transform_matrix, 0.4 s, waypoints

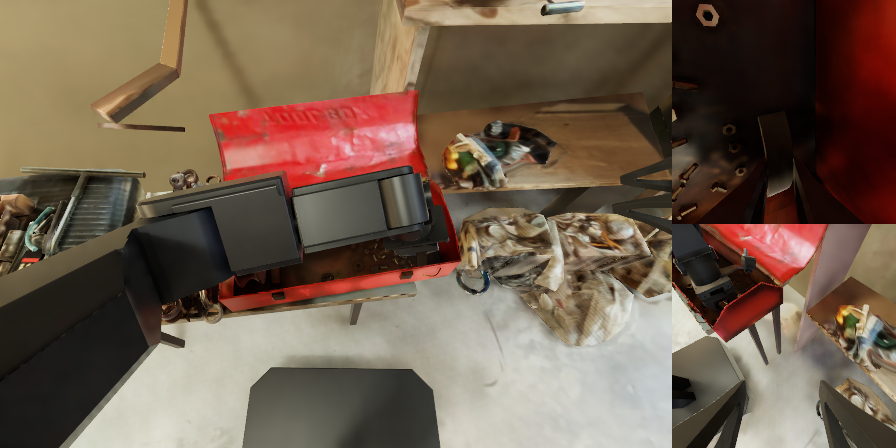R 459 -369 1041, 44 63 -64, 83 -56 0, 56. L 460 -133 859, 0 -36 -93, 1 -93 36, 20. Base. Camera 217 24 1367, 50 0 -87, 1 -100 0
right matrix: 0.360 0.825 0.435 0.459 0.531 -0.565 0.632 -0.369 0.767 0.004 -0.641 1.041; gripper: 0.056
left matrix: 1.000 0.012 -0.002 0.460 0.011 -0.933 -0.360 -0.133 -0.006 0.360 -0.933 0.859; gripper: 0.020
base: 0.000 0.000 0.000

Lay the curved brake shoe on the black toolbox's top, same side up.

right matrix: 0.359 0.825 0.437 0.459 0.530 -0.565 0.632 -0.369 0.768 0.005 -0.640 1.041
left matrix: 1.000 0.013 -0.002 0.459 0.011 -0.935 -0.355 -0.128 -0.006 0.355 -0.935 0.864; gripper: 0.000
